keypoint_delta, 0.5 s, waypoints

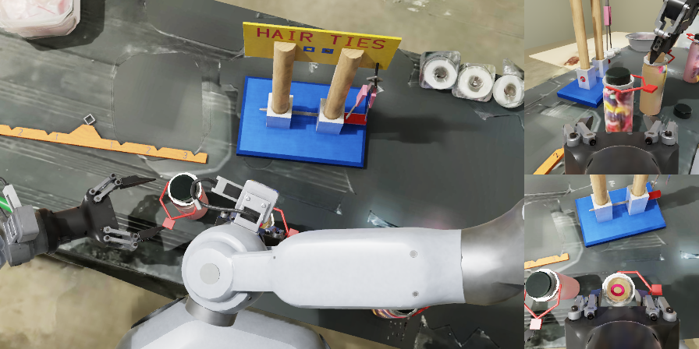R -10 980 145, 11 94 31, 93 0 -36, 51. L -169 1032 186, 85 42 31, 34 0 -94, 80. Camera 1134, 0 98 22, 100 0 0

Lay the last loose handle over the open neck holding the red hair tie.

R500500500489500504511500495 L500500500501500496498500504
